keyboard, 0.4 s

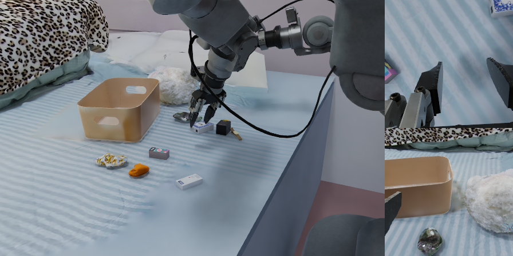R 87 270 1258, -93 25 28, 29 1 96, 100. L 17 421 1022, -24 91 35, 83 0 56, 42. Camera 499, 0 39 92, 100 0 0

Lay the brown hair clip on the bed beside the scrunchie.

L> d88 w35 i2 e9 j2 x10
